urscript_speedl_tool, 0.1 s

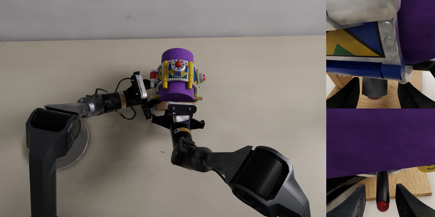R 19 801 378, -9 50 86, 97 24 -3, 35. L -24 808 443, 90 26 34, 28 24 -93, 45. Camera 872, -2 90 43, 100 3 0

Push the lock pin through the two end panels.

speedl(in_tool([-0.012, -0.008, -0.059, 0.03, 0.00, -0.04]), a=5) # right
rq_move(163) # right
speedl(in_tool([-0.001, 0.003, -0.014, -0.03, -0.01, -0.01]), a=5) # left
rq_move(138) # left
